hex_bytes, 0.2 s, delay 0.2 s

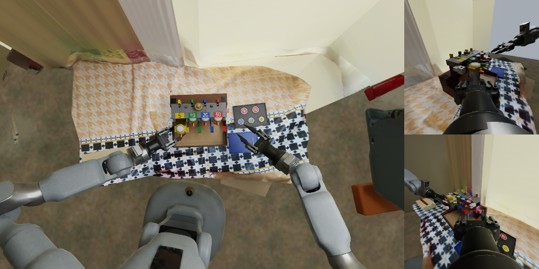R 163 915 115, -70 35 63, 67 1 74, 45. L -86 973 123, 79 37 50, 53 1 -85, 38. Camera 1082, 0 99 11, 100 0 0

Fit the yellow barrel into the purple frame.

8008008008008008008D08077CD81B800800800FFF
